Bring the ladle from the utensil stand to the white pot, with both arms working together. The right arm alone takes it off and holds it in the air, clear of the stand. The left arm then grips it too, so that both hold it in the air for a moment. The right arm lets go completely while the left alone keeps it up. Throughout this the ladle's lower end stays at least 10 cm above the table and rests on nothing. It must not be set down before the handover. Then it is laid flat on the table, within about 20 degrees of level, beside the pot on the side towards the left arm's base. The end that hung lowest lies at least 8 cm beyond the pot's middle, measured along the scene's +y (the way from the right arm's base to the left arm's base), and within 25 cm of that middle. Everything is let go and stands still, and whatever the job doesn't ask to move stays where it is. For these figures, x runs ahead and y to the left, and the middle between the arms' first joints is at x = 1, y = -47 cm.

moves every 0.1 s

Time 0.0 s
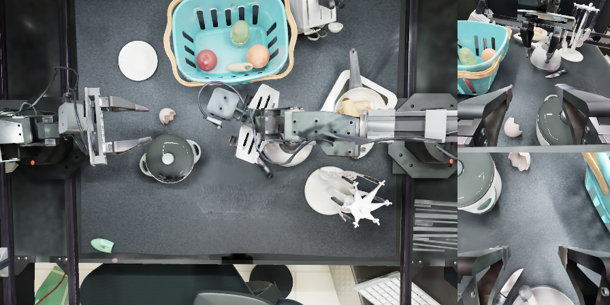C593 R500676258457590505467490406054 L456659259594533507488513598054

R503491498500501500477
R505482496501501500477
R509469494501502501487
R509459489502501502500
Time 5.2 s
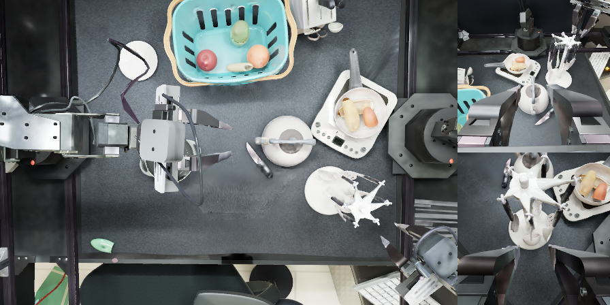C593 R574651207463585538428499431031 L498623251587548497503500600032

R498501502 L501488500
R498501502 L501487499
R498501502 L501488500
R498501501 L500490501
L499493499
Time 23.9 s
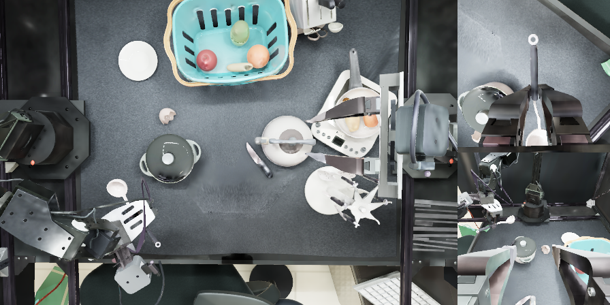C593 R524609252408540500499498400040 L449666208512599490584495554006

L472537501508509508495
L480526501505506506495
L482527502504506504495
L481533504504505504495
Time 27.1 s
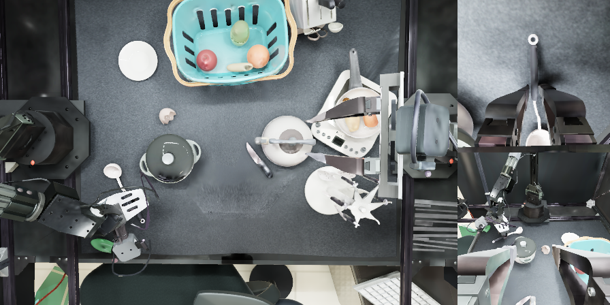C593 R524608252408539500499498400040 L433698212500600501592500540017

L499500501501500500515
hold
hold
hold
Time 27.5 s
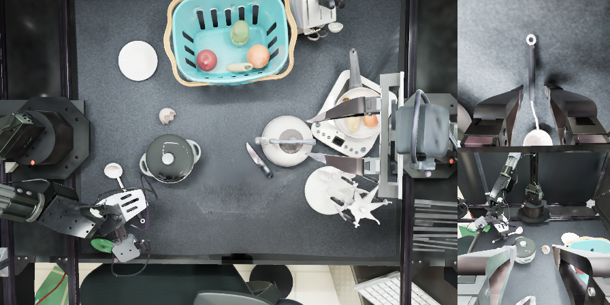C593 R524608252408539500499498400040 L433698212500600501592500540025

hold
L500493501500500500509
L500485501500500500509
L501469500500500500505
L504457498
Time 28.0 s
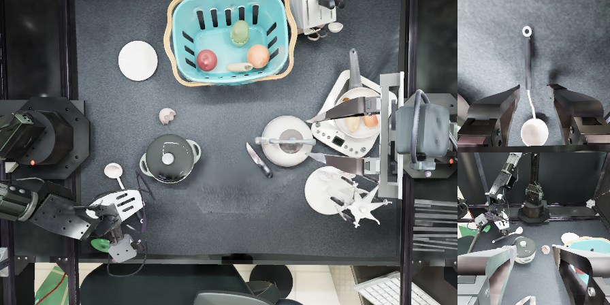C593 R524608252408539500499498400040 L431695214497600503592501540033

L507452496498500498500
L507454496498500497500
L507461497498499497500
L508466497498499497500
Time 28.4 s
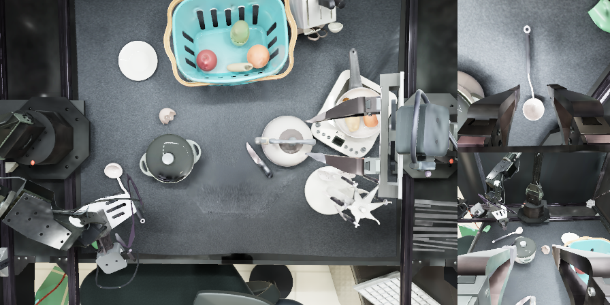C593 R524608252408539500499498400040 L431680213497600503592502539033

L508473497
L507476497
L507483497
L507488497
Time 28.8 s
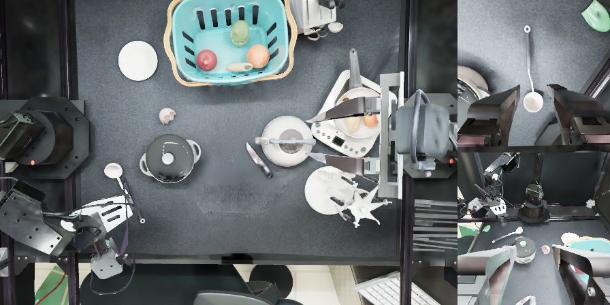C593 R524608252408539500499498400040 L431675213497600503592502539033

L508491497
L507492497499499498500
L507492497
L505494498
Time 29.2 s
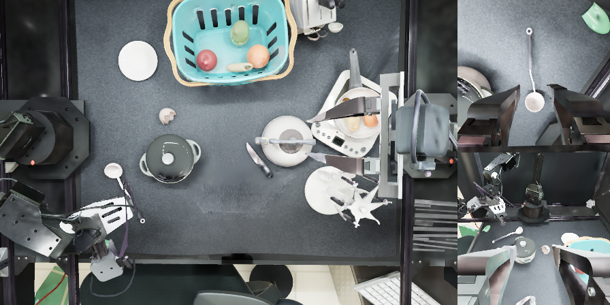C593 R524608252408539500499498400040 L432674213498600502592501539033

L504496499
L502498500
hold
hold
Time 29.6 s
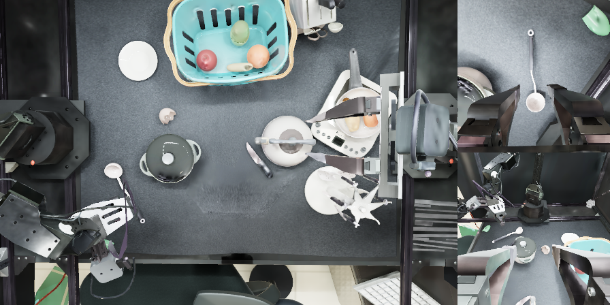C593 R524608252408539500499498400040 L432673213499600502592500539033

hold
hold
hold
hold
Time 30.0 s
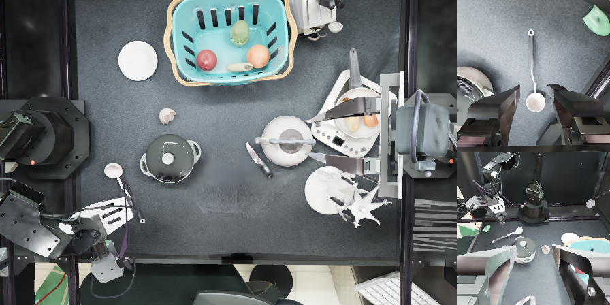C593 R524608252408539500499498400040 L432673213499600502592500540034

hold
hold
hold
hold
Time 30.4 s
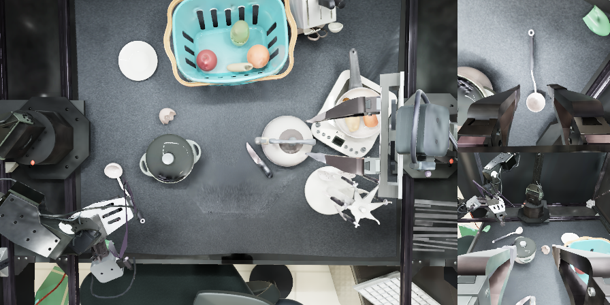C593 R524608252408539500499498400040 L433673213499600502592500540034

hold
hold
hold
hold
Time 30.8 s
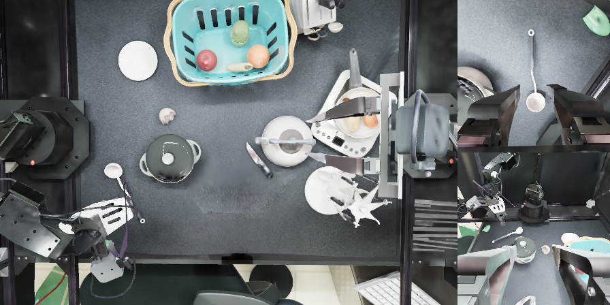C593 R524608252408539500499498400040 L433673213499600502592500540034

done
